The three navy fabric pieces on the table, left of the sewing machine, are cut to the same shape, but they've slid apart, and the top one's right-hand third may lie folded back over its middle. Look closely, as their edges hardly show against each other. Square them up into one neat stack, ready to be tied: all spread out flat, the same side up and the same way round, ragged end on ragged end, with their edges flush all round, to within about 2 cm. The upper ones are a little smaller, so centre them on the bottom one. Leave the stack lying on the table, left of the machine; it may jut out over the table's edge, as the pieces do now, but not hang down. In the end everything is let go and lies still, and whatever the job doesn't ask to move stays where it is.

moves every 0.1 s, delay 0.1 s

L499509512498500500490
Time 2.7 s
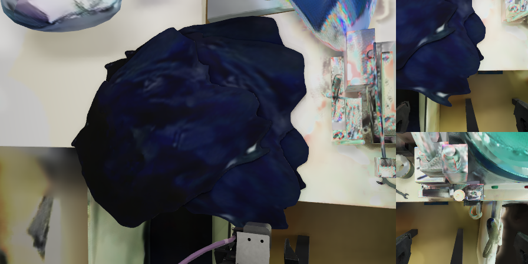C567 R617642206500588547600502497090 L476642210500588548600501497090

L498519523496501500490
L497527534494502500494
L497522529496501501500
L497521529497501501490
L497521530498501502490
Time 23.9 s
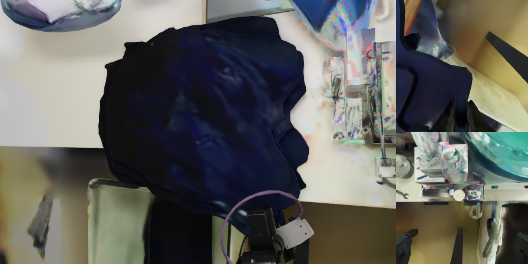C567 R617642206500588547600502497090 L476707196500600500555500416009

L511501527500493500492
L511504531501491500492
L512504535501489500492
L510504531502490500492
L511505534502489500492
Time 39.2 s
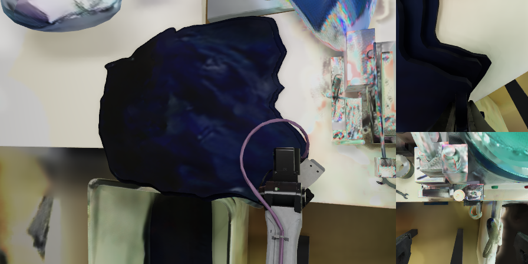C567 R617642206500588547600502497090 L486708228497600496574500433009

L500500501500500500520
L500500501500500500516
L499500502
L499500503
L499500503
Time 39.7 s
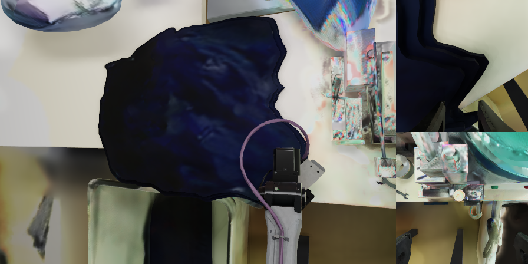C567 R617642206500588547600502497090 L486708227497600495574499433027

L499487503
L499474502
L499463499501500501522
L499456495502500501522
L498454484501500501532
L498456475499501501521
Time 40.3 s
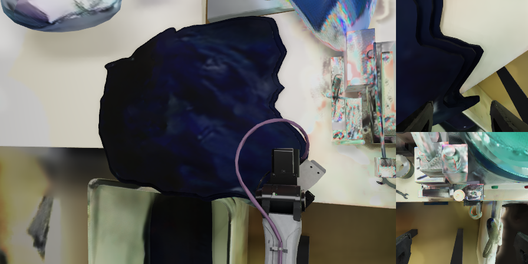C567 R617642206500588547600502497090 L486697226497600498574500433058

L498457468499501501531
L497457464498500501521
L498471473498500501511
L498487482497500501500
L498500491496500501500
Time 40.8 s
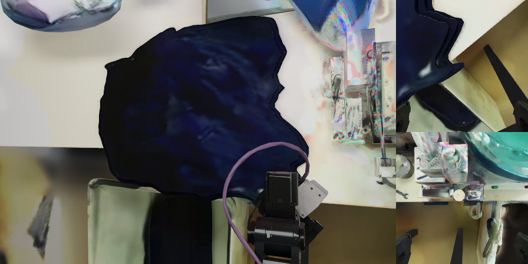C567 R617642206500588547600502497090 L486682216497600499574501433089

L498504496497500501500
L498504498
L498503499
L498503499
L498503500
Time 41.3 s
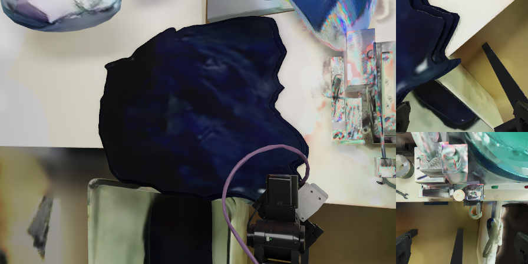C567 R617642206500588547600502497090 L486682215497600498574500433089

L499503500
L499503500
L499503500
hold
hold
hold
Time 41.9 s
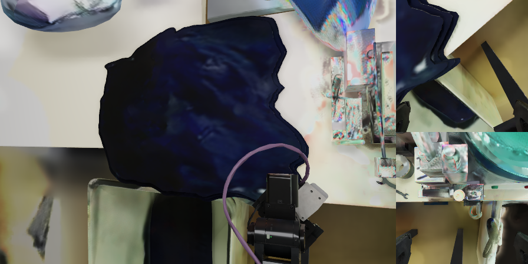C567 R617642206500588547600502497090 L486682215497600497574500433089

hold
hold
hold
hold
hold
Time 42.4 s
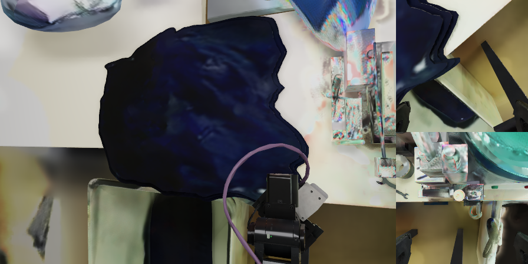C567 R617642206500588547600502497090 L486683215497600496574500433089

hold
hold
hold
hold
hold
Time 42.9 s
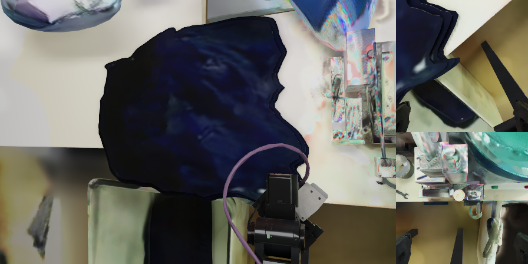C567 R617642206500588547600502497090 L486683215497600497574500432089

done
